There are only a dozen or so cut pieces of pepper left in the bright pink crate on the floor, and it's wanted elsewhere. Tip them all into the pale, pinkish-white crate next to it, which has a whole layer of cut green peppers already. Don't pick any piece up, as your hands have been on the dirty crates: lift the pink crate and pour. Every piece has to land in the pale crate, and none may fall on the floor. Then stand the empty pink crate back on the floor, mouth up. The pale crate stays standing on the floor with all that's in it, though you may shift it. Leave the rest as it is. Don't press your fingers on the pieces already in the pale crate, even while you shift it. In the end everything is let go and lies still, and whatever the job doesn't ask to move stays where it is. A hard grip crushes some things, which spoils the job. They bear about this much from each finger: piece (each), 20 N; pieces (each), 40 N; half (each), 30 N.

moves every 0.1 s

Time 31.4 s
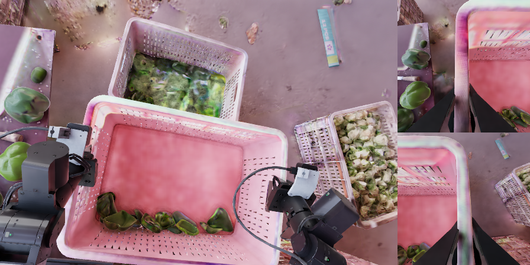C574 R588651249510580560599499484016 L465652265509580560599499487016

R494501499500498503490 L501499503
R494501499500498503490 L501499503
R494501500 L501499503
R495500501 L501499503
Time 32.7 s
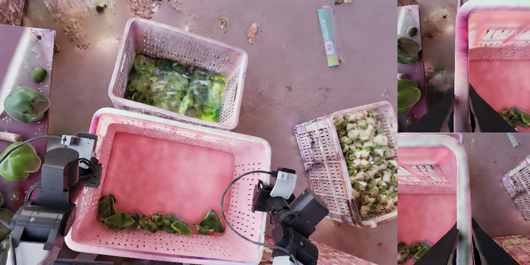C574 R587673246508582556599501485016 L463674264508582557599500487016

R502544515501500498490 L501544512
R502547515 L500547510
R502547514 L500546508499499499490
R502549513 L500546508
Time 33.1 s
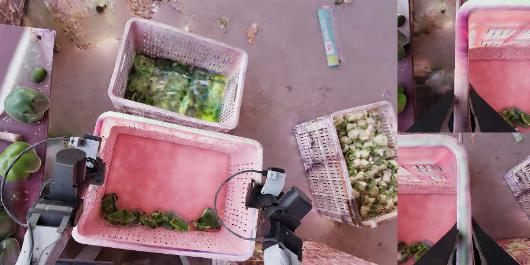C574 R587686247508583555599501485016 L463688265508582556599500487016

R502549512501501498490 L501547507
R502548512502501497490 L501546506
R503548511502501497490 L501546506
R503549511502501497490 L501546506
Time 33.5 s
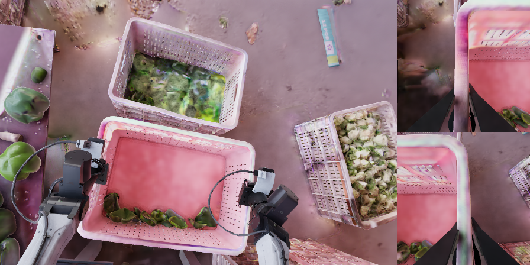C574 R587701247508583555599501485016 L463702265508583556599500487016

R503547511503501497490 L501545506
R503548510503501497490 L501546505
R503549509503501497490 L501546504
R503546509503501497490 L501543504
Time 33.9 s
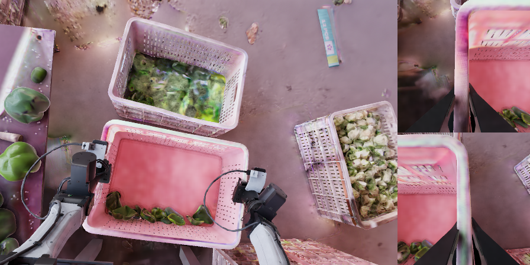C574 R587715248508583555599501485016 L463717265508583556599500487016

R503546508503501497490 L501543503
R503546507503502497490 L501544502
R503544506503502497490 L501542502
R502541504502502497490 L501538500
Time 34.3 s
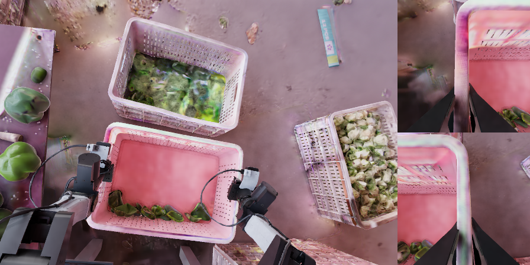C574 R587727249508583555599501485016 L463729266508583556599499487016

R503533503502502497490 L502530499
R503527503502502497490 L502525498
R503522503502502497490 L502521498
R504520502501502497490 L502519497
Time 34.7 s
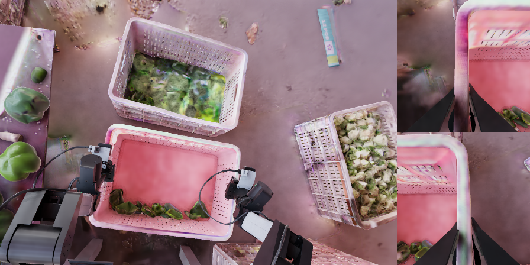C574 R587733250508582556599500486016 L463736266508581557599499488016

R504516501500502497490 L501515497
R503514500 L501512496
R503514500500502498529 L501512496498499499528
R503514500500502498529 L501512496498499499528
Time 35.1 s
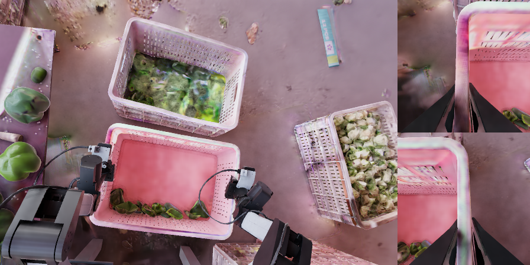C574 R587733251508581558599500486032 L463735268507580560599499489031

R503514499500502498523 L501512495497500500523
R503516496498503498500 L502518487493502500500
R502516494497503499500 L502519484492502501500
R503512494497503499500 L502515486493502500500
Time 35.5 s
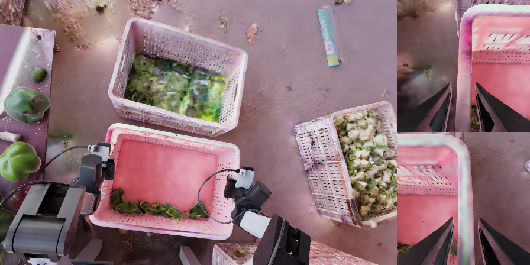C574 R587735251508580559599500487043 L463737268506580560600499491043

R504504493493503499500 L503507492492502501500
R502501488488502501500 L504501496489503501500
R499503483481502503500 L504502499486503502500
R500500500500500500500 L500500500500500500500
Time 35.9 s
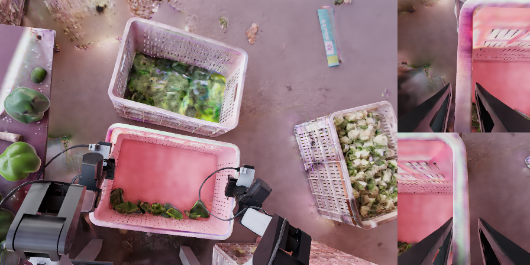C574 R588736251509584554599499486043 L463738269506582558600499490043

R500500500500500500500 L500500500500500500500
L500498493
R497504494 L500497496
R496504494 L499497496
R496504494 L499497496
R495504490494500503500 L499493497496500501500
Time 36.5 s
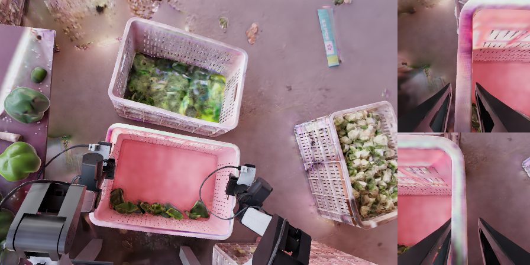C574 R589735253510583556599497486043 L463738268506582558600499490043

R494504486490500503500 L499489498493501501500
R493506480483500505500 L499491499488501502500
R493506477479500504500 L500491503486502502500
R494503474476501504500 L500498501483502503500
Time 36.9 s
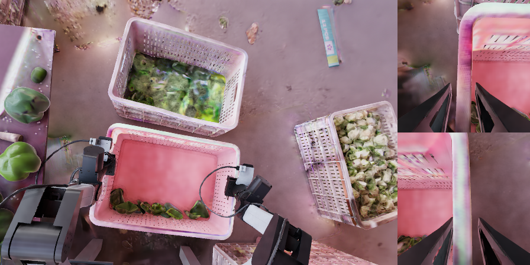C574 R587738250506589545599500486043 L463736271506585552600499491043

R493502470474501504500 L499504494479502503500
R492500467473501504500 L498508489477503503500
R492499465472501504500 L498510487476503504500
R491499464472501504500 L497514483475504504500
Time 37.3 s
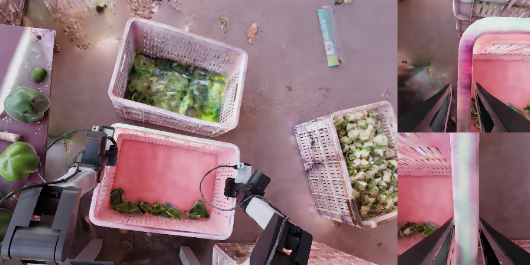C574 R586739245503596527599501486043 L464735276504591541600500490043

R492499464473501504500 L496518478475504504500
R492500466477501504500 L496517474477503503500
R491501465478501504500 L496515474479503503500
R490502464478501505500 L497512478482503502500
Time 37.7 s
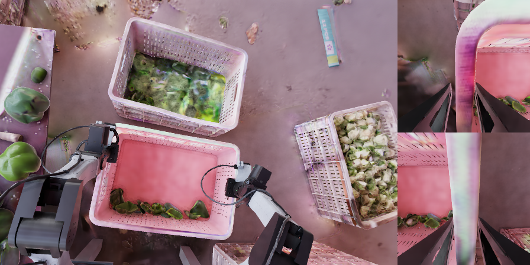C574 R586738242502599513599500486043 L464738276503596527599500489043

R490502469481501504500 L497510481485503502500
R491503472485501503500 L497510481488503501500
R492504474487502503500 L497511480490502501500
R493505476489502503500 L497511481491502501500
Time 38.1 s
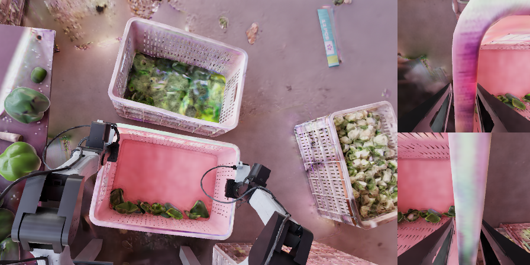C574 R585738240500600507599501487043 L464740275502597523599501488043

R494505478490502502500 L497511483492502501500
R494504479490502502500 L498509485493502501500
R495504480491502502500 L498507487493502501500
R494504480491502502486 L498505488494502500486
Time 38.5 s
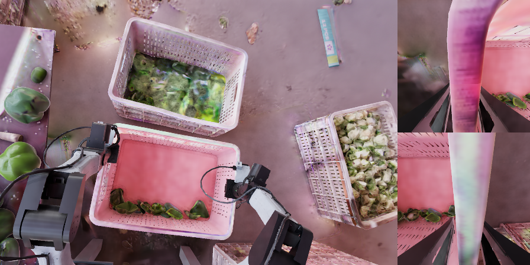C574 R585738240500600506599501487041 L464742274502598521599501488040

R494504480491502502486 L498504489494502500486
R495503481491502502493 L498504488494502500492
R495502485493501502500 L498504488494502501500
R497501490495501501500 L498504489495502501500
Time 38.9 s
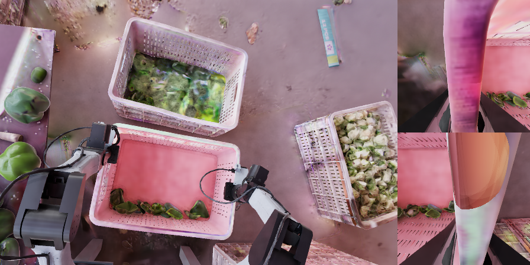C574 R584739236499600500599501486030 L463742273502598519599501487030

R498500495 L498503491496501500500
R499499498499501500470 L499501494497501500470
R500499500500500500470 L500501497498500500470
R496500502501500503486 L500500498499500500485
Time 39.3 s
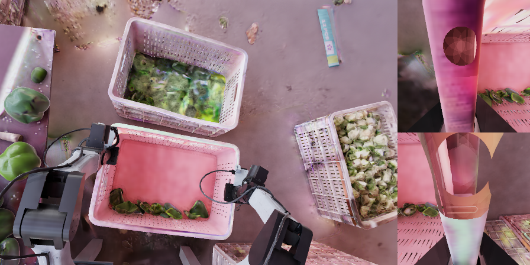C574 R585739234501600497599499486015 L464743271504599516599499486015

R496500502501500503486 L497500499500500502485
R496499502501500502486 L497500499500500502485
R497499502 L497500499
R497499502 L497500499
R497499502 L497500499
R497499502 L497500499
R497499502 L498500499
R497499502 L498500499
R497500502 L498500499
R497500502 L498500499
R497500502 L498500499
R497500502 L498500499
R497499502 L498500499
R497500502 L498500499
R497500502 L498500499
R497500502 L498500499
R497500502 L498500499
R497500502 L498500499
R497500502 L498500499
R497500502 L498500499
R497500502 L498500499
R497500502 L498500499
R497500502 L498500499
R497500502 L498500499
R497500502 L498500499
R497499502 L498500499
R497500502 L498500499
R497491501 L498491499
R498482500500500502490 L499481499499500502490
R498466499499500503490 L499464499
R499451498498500502490 L500448499498500501490
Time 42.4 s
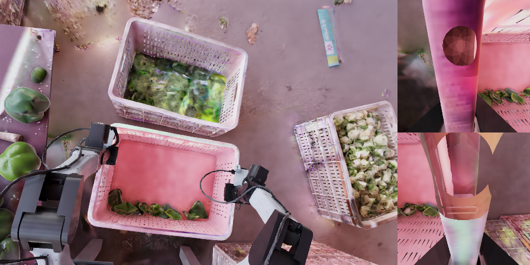C574 R584738234499600496599501486015 L463739271501599515599501487015

R501433498 L503433501
R505421498499501499490 L508425504
R507416500 L511421508502502497490
R508415500502502498490 L512420509502502497490
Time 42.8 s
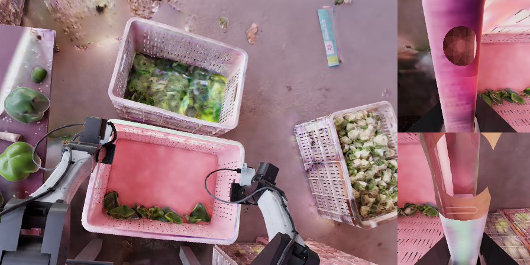C574 R584720235497600495599502487015 L462720271500599514599502487015

R509417496502502498490 L512420507502502497490
R508417492501502499490 L512420504502503497490
R507418490501502499490 L512419500502503497490
R507418487501502499490 L511418499502503498490
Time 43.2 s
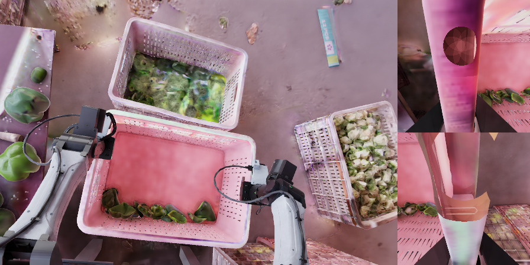C574 R585701237496600497599504486015 L464699273500599516599503487015

R506418484503503498490 L511417499503504498490
R506419482504504498490 L512416499504504498490
R505422482506504498490 L510415499506505498490
R503424483507504498490 L509415499508504498490
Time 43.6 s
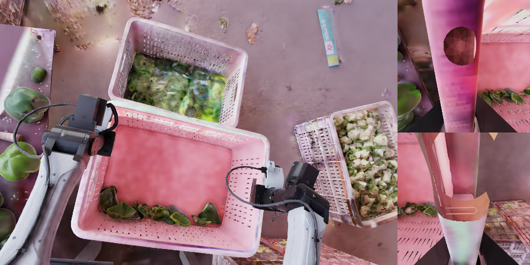C574 R587682235495600500598505483015 L467679275499598519599504484015

R502430488511504499490 L507414501511504498490
R501435492514503499490 L505413503514504499490
R500444498516503499490 L503418505516503499490
R500450503517502499490 L502424506518503499490
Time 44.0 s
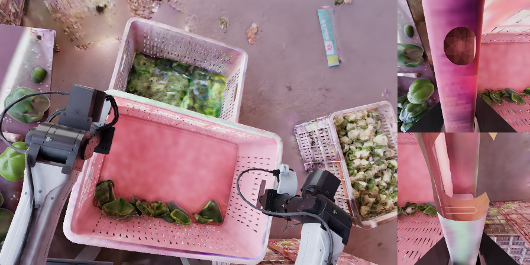C574 R586670234492599508598510482015 L468659276497596527598508482015

R501455507518502498490 L501430506518502498490
R501456513519502498490 L500430507520502498490
R502455518521501497490 L500427509522502498490
R502454522523501497490 L500425509523501498490
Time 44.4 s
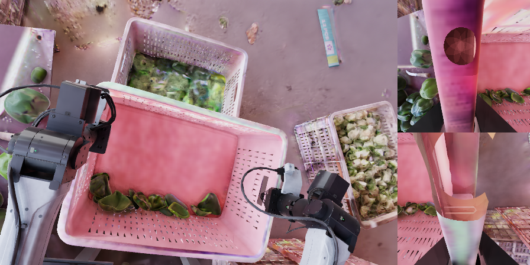C574 R585665237488598517598515484015 L467648277494593536598512484015

R502453528525501497490 L499421509526501498490
R502451534527501497490 L498418509528500498490
R503451537528501496490 L498419509528500498490
R502448544530500496490 L496416510530499498490
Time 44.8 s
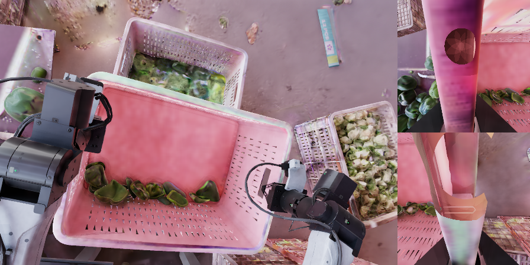C574 R584660243484595529597520488015 L466635279491588547598517487015

R502446550532500497490 L494415510532499498490
R504451542528501496490 L495428508528499497490
R504453541526501496490 L495432508527499497490
R504451548528501496490 L495431512528499498490
